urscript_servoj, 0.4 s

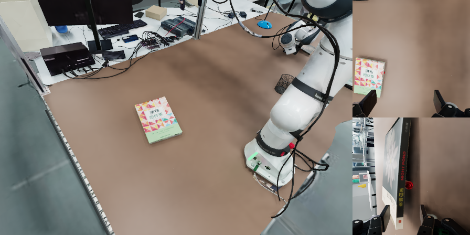R joints 9 34 14 -131 -73 105 -105, 448 -561 34, 13 -88 -45, -7 45 -89, 50. L joints -2 3 2 -89 -2 91 5, 567 528 463, -2 -4 -100, -7 -100 4, 88. Camera -56 1151 773, 46 -46 -76, -63 -77 8
servoj([0.1600, 0.5854, 0.2431, -2.2793, -1.2685, 1.8355, -1.8387]) # right
rq_move(109) # right
servoj([-0.0318, 0.0516, 0.0359, -1.5577, -0.0372, 1.5852, 0.0861]) # left
rq_move(0) # left

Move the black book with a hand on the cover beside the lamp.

servoj([0.1201, 0.5587, 0.2041, -2.3202, -1.3350, 1.8830, -1.8424]) # right
